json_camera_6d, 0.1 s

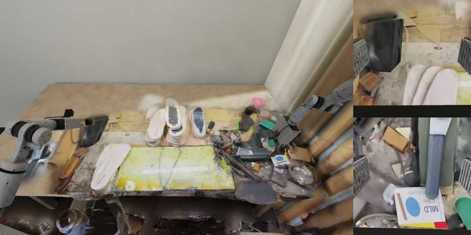R 475 162 871, -13 70 70, 1 -71 71, 80. L -429 19 779, 1 -3 100, 100 -2 -1, 81. Base. Camera 858, 0 -71 -71
{"right": {"position": [0.475, 0.162, 0.871], "rotation": [-0.992, -0.097, -0.083, 0.010, -0.707, 0.707], "gripper": 0.080}, "left": {"position": [-0.429, 0.019, 0.779], "rotation": [-0.024, -0.999, -0.027, 1.000, -0.024, -0.014], "gripper": 0.081}, "base": [0.000, 0.000, 0.000]}

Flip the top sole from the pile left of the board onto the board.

{"right": {"position": [0.475, 0.163, 0.830], "rotation": [-0.992, -0.097, -0.083, 0.010, -0.707, 0.707], "gripper": 0.081}, "left": {"position": [-0.429, 0.019, 0.779], "rotation": [-0.024, -0.999, -0.029, 1.000, -0.023, -0.014], "gripper": 0.081}, "base": [0.000, 0.000, 0.000]}
